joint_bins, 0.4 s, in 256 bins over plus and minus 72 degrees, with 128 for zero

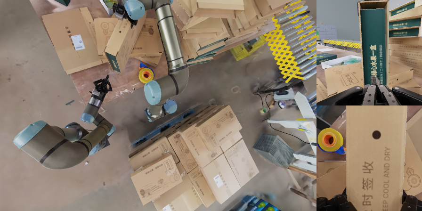R joints 86 -74 58 -75 -91 44, 604 -238 716, 1 -1 -100, 74 68 0, 74. L joints 22 -84 154 -241 -69 -182, 377 9 584, 67 -73 -14, -73 -68 0, 0. Camera 79 -13 1509, -3 -22 -97, -43 -88 21

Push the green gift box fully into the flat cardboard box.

128 128 128 128 128 128 146 132 126 116 133 124 130 0
